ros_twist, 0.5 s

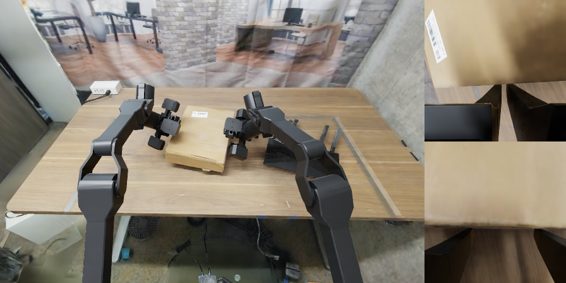R 571 -42 62, 41 45 -80, 91 -19 36, 63. L 613 186 82, 51 -38 -77, -69 36 -63, 5. Camera 23 19 639, 68 2 -73, 1 -100 -2

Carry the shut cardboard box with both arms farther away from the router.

right_twist: {linear: {x: -0.039, y: 0.123, z: 0.021}, angular: {x: 0.08, y: -0.01, z: 0.08}}
right_gripper: {position: 0.063}
left_twist: {linear: {x: -0.048, y: 0.123, z: 0.019}, angular: {x: 0.07, y: 0.09, z: 0.10}}
left_gripper: {position: 0.005}
